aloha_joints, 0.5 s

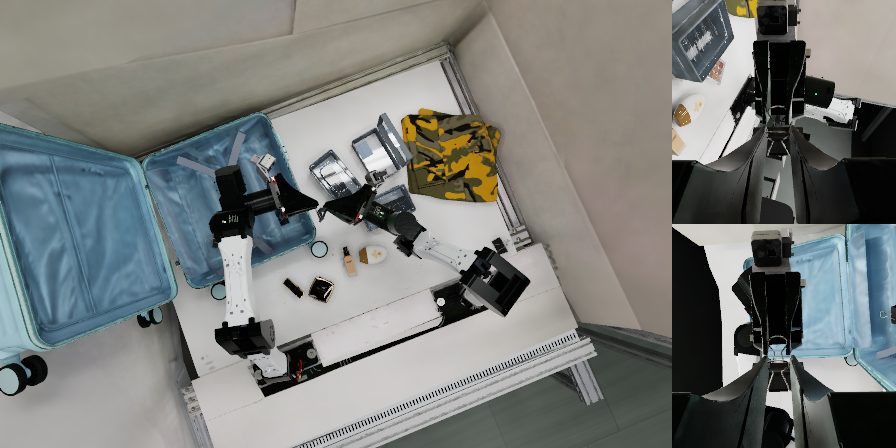R joints 31 103 45 67 -11 103, 388 1 243, 74 66 15, -2 24 -97, 19. L joints -12 125 116 -48 73 -35, 409 46 255, -4 -97 -25, -1 -25 97, 19. Camera 278 28 1061, 7 -3 -100, -36 -93 0
[-0.218, 2.177, 2.027, -0.837, 1.266, -0.611, 0.20, 0.539, 1.802, 0.790, 1.165, -0.189, 1.798, 0.20]

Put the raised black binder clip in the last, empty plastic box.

[-0.218, 2.177, 2.027, -0.837, 1.266, -0.611, 0.42, 0.539, 1.802, 0.790, 1.166, -0.189, 1.798, 0.05]
